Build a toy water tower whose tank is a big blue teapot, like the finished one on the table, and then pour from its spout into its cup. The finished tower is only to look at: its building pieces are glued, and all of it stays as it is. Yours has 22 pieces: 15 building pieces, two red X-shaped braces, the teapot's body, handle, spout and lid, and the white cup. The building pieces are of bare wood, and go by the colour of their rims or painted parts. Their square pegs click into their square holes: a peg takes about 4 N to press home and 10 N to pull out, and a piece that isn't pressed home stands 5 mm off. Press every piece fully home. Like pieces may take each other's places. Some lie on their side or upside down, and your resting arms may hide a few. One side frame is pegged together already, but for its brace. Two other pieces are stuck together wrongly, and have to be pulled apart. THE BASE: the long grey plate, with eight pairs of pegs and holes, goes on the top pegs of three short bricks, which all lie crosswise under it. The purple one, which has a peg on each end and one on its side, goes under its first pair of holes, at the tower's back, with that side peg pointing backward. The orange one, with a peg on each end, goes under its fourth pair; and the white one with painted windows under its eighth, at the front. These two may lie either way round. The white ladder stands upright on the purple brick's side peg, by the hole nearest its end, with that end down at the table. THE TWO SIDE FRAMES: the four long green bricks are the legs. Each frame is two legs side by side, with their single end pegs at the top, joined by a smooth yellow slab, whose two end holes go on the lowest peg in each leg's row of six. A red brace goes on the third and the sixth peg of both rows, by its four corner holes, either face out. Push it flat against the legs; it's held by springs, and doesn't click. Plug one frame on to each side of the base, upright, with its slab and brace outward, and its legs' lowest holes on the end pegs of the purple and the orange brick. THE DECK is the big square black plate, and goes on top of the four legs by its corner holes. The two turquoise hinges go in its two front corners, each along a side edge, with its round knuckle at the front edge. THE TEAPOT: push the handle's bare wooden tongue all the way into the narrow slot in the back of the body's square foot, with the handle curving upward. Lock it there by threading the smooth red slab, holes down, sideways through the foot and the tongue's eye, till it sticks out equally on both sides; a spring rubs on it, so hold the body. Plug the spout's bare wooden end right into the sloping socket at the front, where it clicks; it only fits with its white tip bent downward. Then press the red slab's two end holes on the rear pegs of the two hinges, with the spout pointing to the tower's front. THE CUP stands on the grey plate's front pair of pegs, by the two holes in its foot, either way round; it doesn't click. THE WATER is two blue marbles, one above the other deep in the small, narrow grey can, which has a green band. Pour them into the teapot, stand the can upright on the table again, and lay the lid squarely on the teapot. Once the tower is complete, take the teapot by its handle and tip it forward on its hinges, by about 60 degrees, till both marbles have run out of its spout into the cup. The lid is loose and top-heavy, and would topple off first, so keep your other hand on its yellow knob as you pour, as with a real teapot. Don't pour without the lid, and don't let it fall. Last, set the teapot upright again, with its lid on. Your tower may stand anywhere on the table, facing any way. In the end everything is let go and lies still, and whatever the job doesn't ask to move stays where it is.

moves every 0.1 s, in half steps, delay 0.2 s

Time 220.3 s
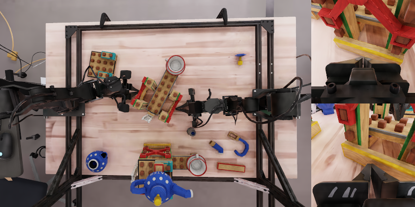C587 R513708244408539491491501600000 L472708264573569501492511401000

R492496507 L510496494
R492494507 L512492495500502496500
R491492509501502503500 L512490493
R491494509 L512492493
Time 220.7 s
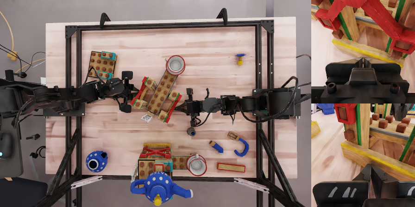C587 R511709244409539490489501599000 L473709264573569503493511401000

R489492508 L512490493500504496500
R489490508500504504500 L512490495
R490492506 L511492496
R493494505 L510492494
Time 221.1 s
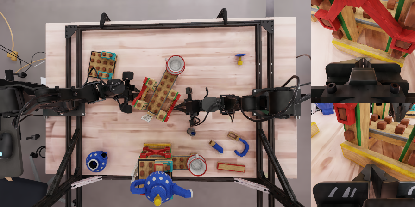C587 R511708245409539490489501599000 L474708263573568502493511401000

R492492507 L510490494
R494492508 L509490495
R494492508 L509492495
R492494507 L509492495
